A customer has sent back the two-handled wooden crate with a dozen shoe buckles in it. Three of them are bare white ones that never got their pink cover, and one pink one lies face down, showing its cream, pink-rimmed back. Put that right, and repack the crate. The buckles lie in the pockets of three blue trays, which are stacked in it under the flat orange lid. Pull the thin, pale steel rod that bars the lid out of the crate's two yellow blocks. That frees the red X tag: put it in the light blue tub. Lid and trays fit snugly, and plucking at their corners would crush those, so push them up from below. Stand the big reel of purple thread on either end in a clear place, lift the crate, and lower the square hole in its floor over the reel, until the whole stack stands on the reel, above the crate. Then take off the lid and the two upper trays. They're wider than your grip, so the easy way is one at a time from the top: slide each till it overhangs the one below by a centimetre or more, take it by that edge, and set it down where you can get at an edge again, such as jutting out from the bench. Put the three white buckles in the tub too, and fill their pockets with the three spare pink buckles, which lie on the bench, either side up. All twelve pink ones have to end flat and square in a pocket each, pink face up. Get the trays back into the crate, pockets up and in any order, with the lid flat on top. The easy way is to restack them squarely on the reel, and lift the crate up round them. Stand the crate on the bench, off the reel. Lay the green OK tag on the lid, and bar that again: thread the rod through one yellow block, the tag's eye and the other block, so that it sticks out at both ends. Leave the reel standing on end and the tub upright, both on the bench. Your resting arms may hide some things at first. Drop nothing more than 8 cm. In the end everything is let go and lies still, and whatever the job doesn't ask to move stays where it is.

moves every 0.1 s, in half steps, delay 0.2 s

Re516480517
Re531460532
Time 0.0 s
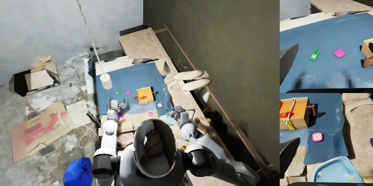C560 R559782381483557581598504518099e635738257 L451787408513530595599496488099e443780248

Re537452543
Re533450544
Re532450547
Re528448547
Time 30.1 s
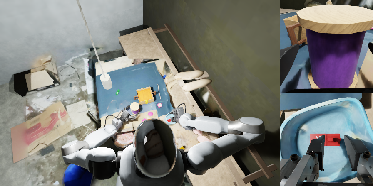C560 R565820373487590542596502527030e642703308 L487818398571511570570495429098e391752289

R501502496 L497510496
R502502498 L482502479
R502502498 L466494462
R502502498 L474494473
R501502496 L481490477e487492468
R501502496 L481486475e486492462
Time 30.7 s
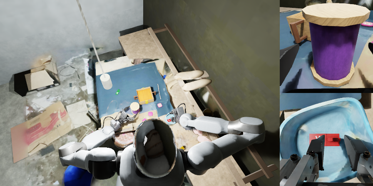C560 R565820373487590542596502526030e642703308 L482817393571512570570495429098e388750285

L474492471
L484496483
L489494488
L489494486
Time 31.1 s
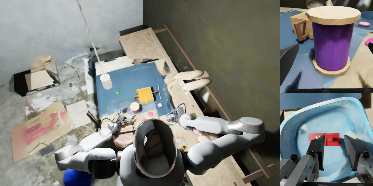C560 R565820373487590542596502527030e642703308 L479816390571512570570495429098e386748281

L487494484e496498472
L487494488e498502470
L488496490
L489498488
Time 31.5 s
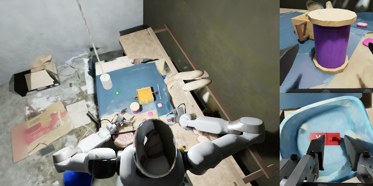C560 R565821372487590541596502527030e642703308 L476814387571512570570495429098e384747278

L489498488
L494498491
L497498496e503504485
Le503506485
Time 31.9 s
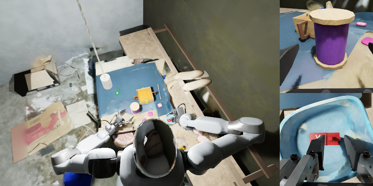C560 R565821372487590541596502527030e642703308 L475814385571512569570495429098e384746276

hold
hold
hold
R502454491 L501458504498500500460
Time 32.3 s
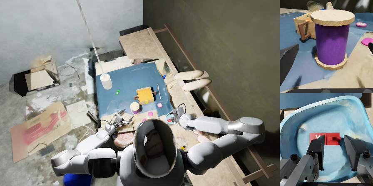C560 R565821372487590541596502527030e643703307 L474813385571512570571495429098e383745274

R506406480 L502414510496502503460
R485416515505496503500 L504410538493508507460
R465454548509492504500 L512436557490512510463
R467480558509492502500 L506454562490510510475e499494527
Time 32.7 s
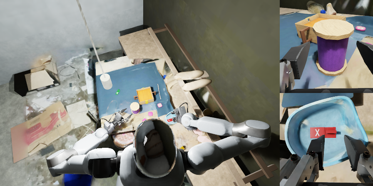C560 R564809372486590542596502528030e644700305 L475802390573519566568494427052e380740276

R470488563508492500500 L503474563490510512486e506508531
R465492570508490500500 L503488567488510513500
R464494575511490502500 L500494571488510513500
R478496553509494502500 L494494552493506507500
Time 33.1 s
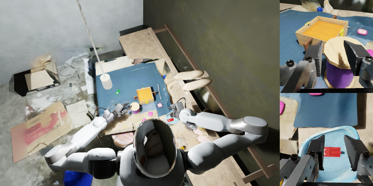C560 R558807382483588545594501533030e642700309 L477799400575530559563493423033e380739282

R478498551506494501500 L494504552491506508500
R468498562506492501500e475496546 L499516555486510513500
R462494573509492502500 L498508572489510515500
R478496553508494500500 L494508552492506510500
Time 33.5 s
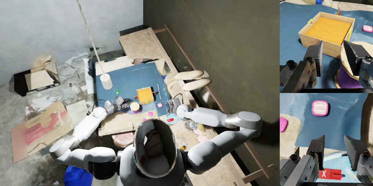C560 R551807394479585548592501539030e637701318 L478799412577541549557491418033e384742293

R480500551506494501500 L493532534493504507500
R469502559507492503500 L495558526493504507500
R465504570509492502500 L496566529491504508500
R478502551508494500500 L495546524495502505500
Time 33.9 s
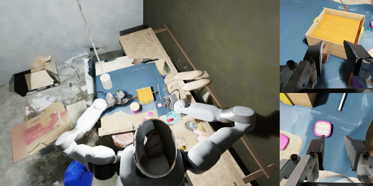C560 R546807405475582551590500544030e632702325 L478806419577547544554490416033e390745302

R477510549506494501500 L491548514e523522512
R471516557506492501500 L495562503
R468520564508492500500 L496572499
R479514549506496501500 L492554500
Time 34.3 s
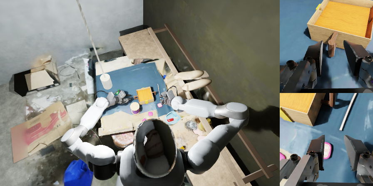C560 R540810416472579554587498549030e627704332 L478816422576548543553491416033e394748306

R483516538504498501500 L492528500
R483514536504496501500 L496510499
R482514532504496501500
R488510529
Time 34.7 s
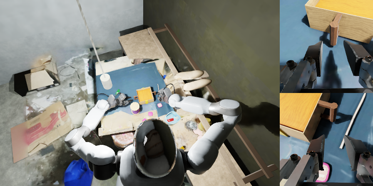C560 R537813422470578555586497551030e622706336 L477821422576549543554490416033e397751307

R490510520502498502500
R489506518
R493506516502498500500
R491504514
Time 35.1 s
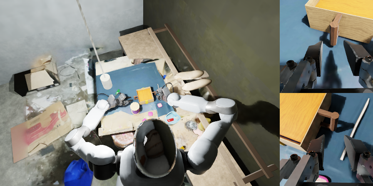C560 R535815427469576556585496552030e619708339 L477821422576549543554490416033e397751307

R491506514502498502500
R491506514
R494504509
R495500505
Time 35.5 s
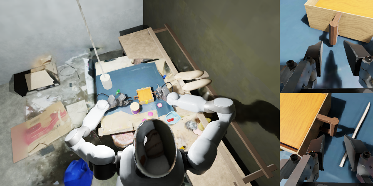C560 R534816429468576557585496553030e618709340 L477821421576549543554490416033e397751307

R496500501
hold
R496500501
hold
hold
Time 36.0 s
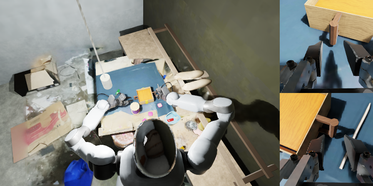C560 R533816430468576557585496553030e616710341 L477821421576549543554490416033e397751307

hold
R493518516498496500493 L518510511498498498500
R486536529498494500493 L537520521
R490540533500498500495 L541522522
R495538527 L529520521
R499522516 L509512514
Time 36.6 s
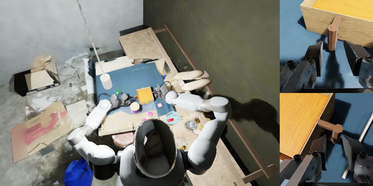C560 R530822434465576556583497556024e612712343 L484824424576548543554489417033e401753310

R502508508 L501504506
R502500502500500498477 L496500503500498500467
R500500500500500500477 L496498503500498500467
R500500500500500500485 L498498500500500500478
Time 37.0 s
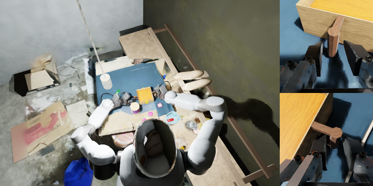C560 R530824436466576556583497555015e610714344 L485826426576549543555489417018e403754312

R500500500500500500488 L498498500500500500487
R500500500500500500488 L498498500500500500487
R500500500500500500488 L498498500500500500487
R500462500 L498462500
R500426500 L498426500
R499436506 L501434506
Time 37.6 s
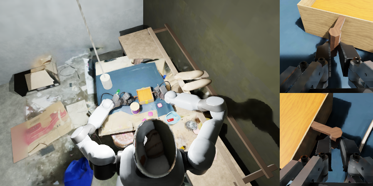C560 R530821434466577555583497555014e611712344 L485823425576550542554488417014e402753311

R500468510 L500466508
R502496502 L500494500
hold
R502498502 L500496502
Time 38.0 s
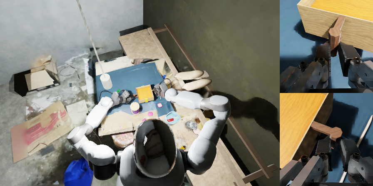C560 R530815436466576555583497556014e613708343 L485817426576549543555489417014e399751310

R502496502 L500496502
R502496502
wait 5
R502462502 L500460500
R502426502 L500424500
R492406502502496500490 L494404493502494500490
R483410495502490502490 L488408480502490502490
R474446481502482502490 L482442453502484502490
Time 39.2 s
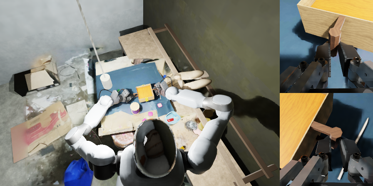C560 R529802435465576554582497557014e616704342 L484803424575549545557488419014e394748305

R466472474502478502490 L479468439502480502490
R470492473500482500490 L483488438500482502490
R470498473500480500490e493478507 L483492438501482504490e474494430
R461500471500476502490e490478510 L479494435502478502490e474492424
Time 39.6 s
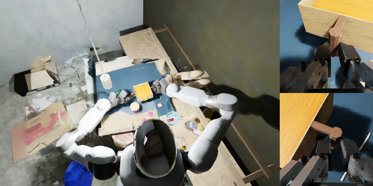C560 R523796431458575550575498566014e617699342 L480798415568550554566489426014e387744295

R468504474500480500490 L482498440500482502490
R466506474500480502490 L483500438500482502490
R458502474502476502490 L481496435503478504490
R464504475500480502490 L484500440500482502490
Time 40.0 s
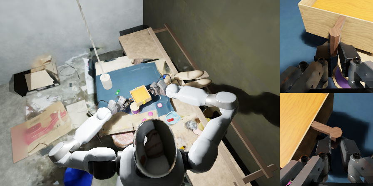C560 R515796424448574542562498579014e616696343 L475797402557550565578491438014e381741281

R464502475500482502490 L486498442500482502490
R463500477502480502490 L485496444502480502490
R465504477502480500490 L488500443500482502490
R479502488500490500490 L495500466500490500490
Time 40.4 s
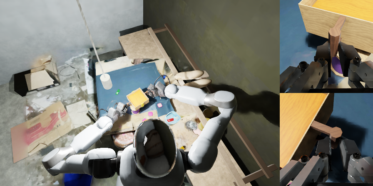C560 R508796419442573536552499586014e614696344 L471797392547550572586493449014e378737274

R482500491500492500490 L496498472502494500490e500498478
R482500489502490502490 L496496472502492500490
R482500489502490502490 L496498472500492502490
R484500493500492500490 L499498476500494500490
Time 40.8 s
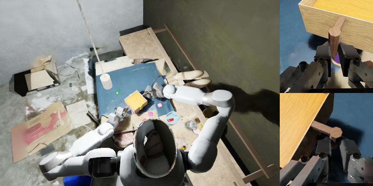C560 R503797416439573531544499590014e612696346 L469797385541550576590493457014e377735268

R487500495500494500490 L498498480500494500490
R489500496502494500490 L498498482500494500490
R489500496502494502490 L499498484
R489500496 L499500484502496502490
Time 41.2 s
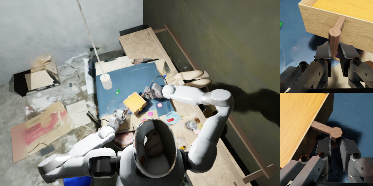C560 R500797414437573528539499592014e611696347 L468797382537551578592493461014e377734266

R489500496500496500490 L499500486
R493502497 L502500489
L503500493
L503500495
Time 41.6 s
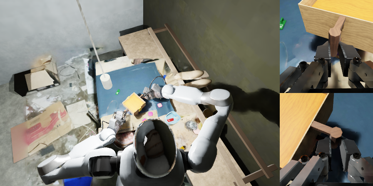C560 R499797413436573526537499593014e610696347 L467797380535550579593494463014e377733265

L504500497
L504500497
L504500497
L504500497
L504500497
L504500497
L504500497
L504500497
L504500497
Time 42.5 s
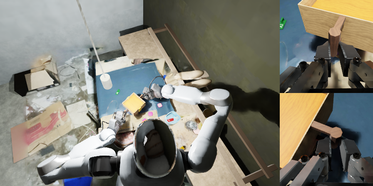C560 R498797413436573526537499593014e610696347 L467797380535550579593494463014e377734265

hold
R502514502500498500490 L506512499500498498490
R505526503 L508526498500496498490
R505536503 L504536499
R502536502 L500536500
R502540502 L498540502
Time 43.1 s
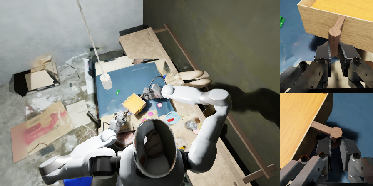C560 R499801413436573526536499593014e609697348 L468801380534550580593494464014e378736264

R502548502 L500548502
R504556501 L500556500
R504558501 L500558500
R504558501 L500558502
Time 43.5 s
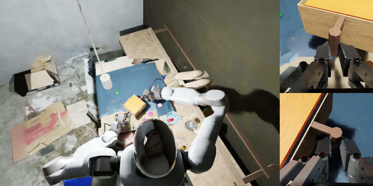C560 R499809414436573526536499593014e606702349 L468809380534550580593494464014e381741264

R504554501 L500556502
R504538501 L498538500
R504530499 L498532500
R504528501 L498528502
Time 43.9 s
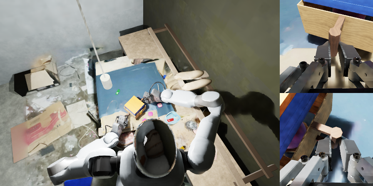C560 R499818414436573526536499593014e603708350 L469819380534550580593494464014e384746264

R504528501 L498530500
R502524500 L498526500
R502516500 L498516500e509512494
R502514500 L498514500
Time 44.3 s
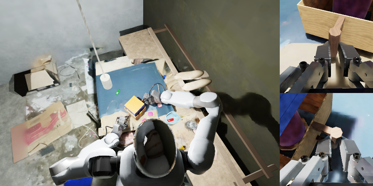C560 R499822414436573526536499593014e602710350 L469823380534550580593494464014e385748264

R502516500 L498516500
R502518500 L498520502
R504518499 L498520500
R504514499 L498516500
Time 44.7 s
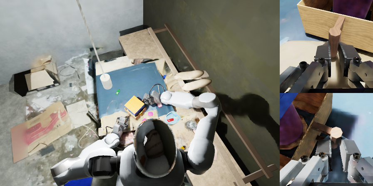C560 R499825414436573526536499593014e601711350 L469825381534550580593494464014e387749263

R502508500500500500514 L496510501498500502517
R502504500500500500511 L496506501498500502517
R502504498500500500508 L496504501500498500514
R498504492 L494504501500498500505
